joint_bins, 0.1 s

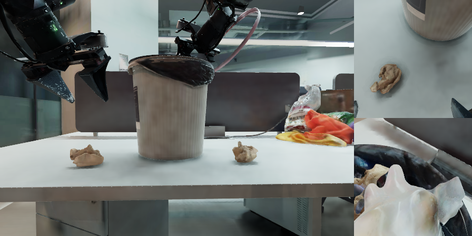R joints 22 124 128 -33 -14 -9, 562 -18 272, 66 55 -51, 65 -76 0, 60. L joints -20 74 53 -26 0 1, 343 185 156, 62 -23 -75, -34 -94 1, 86. Camera -33 -7 122, 100 2 -2, 2 -100 0

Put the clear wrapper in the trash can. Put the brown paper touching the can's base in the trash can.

128 128 128 128 128 128 255 130 128 124 131 129 129 255
